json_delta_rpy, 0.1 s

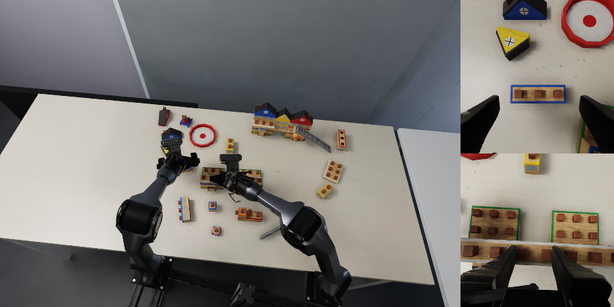R 347 61 88, 49 3 -87, 6 -100 0, 45. L 392 279 91, 48 14 -87, 29 -96 0, 97. Camera -120 43 1056, 51 3 -86, 10 -99 3

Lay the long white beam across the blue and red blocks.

{"right": {"grip": 0.35}}
